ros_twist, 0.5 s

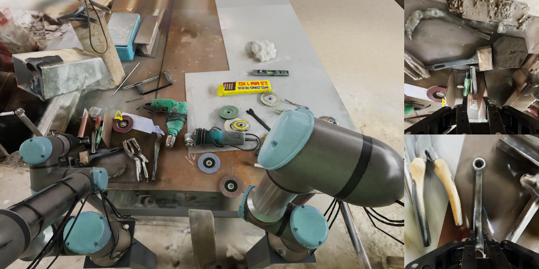R 331 -361 13, 0 0 -100, -95 -30 0, 15. L 377 483 136, 61 8 -79, -12 99 0, 30. Camera -160 -17 969, 55 0 -83, -2 -100 -1

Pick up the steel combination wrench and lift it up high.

right_twist: {linear: {x: 0.001, y: 0.001, z: 0.030}, angular: {x: 0.00, y: 0.00, z: 0.01}}
right_gripper: {position: 0.000}
left_twist: {linear: {x: 0.000, y: 0.000, z: 0.001}, angular: {x: 0.00, y: 0.00, z: 0.00}}
left_gripper: {position: 0.030}
